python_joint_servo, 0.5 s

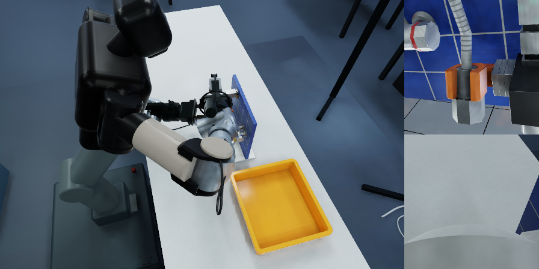R joints -88 -76 87 -124 -49 2 -69, 340 4 307, 24 86 -45, 97 -24 8, 20. L joints 7 1 -18 -91 -18 -40 -88, 306 46 180, 90 -40 17, 36 91 22, 39. Camera 92 -727 1114, 15 57 -81, 97 -26 0
right.servo_j([-1.539, -1.320, 1.517, -2.160, -0.856, 0.042, -1.201])
right.gripper.move(0.020)
left.servo_j([0.120, 0.018, -0.309, -1.580, -0.311, -0.693, -1.540])
left.gripper.move(0.039)

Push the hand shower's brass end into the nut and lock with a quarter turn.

right.servo_j([-1.874, -1.246, 1.908, -1.999, -0.787, -0.205, -1.235])
right.gripper.move(0.000)
left.servo_j([0.026, 0.041, -0.367, -1.472, -0.112, -0.782, -1.436])
left.gripper.move(0.040)
